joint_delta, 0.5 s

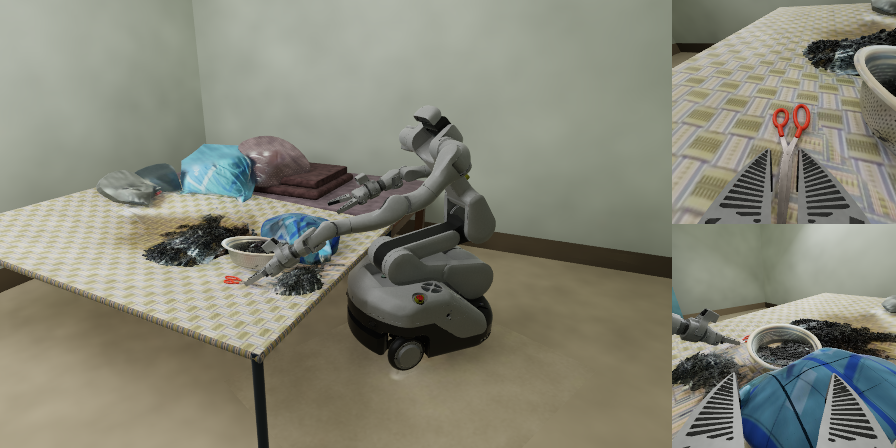R joints -127 4 7 -164 4 -16 6, 346 -253 195, 94 1 -34, 1 -100 0, 119. L joints 5 1 27 -39 -6 25 -19, 802 8 13, 69 -41 -60, -54 -84 -4, 34. Camera 1015 1628 841, -32 -88 -34, -94 34 0

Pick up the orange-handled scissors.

L500500500502500499499466
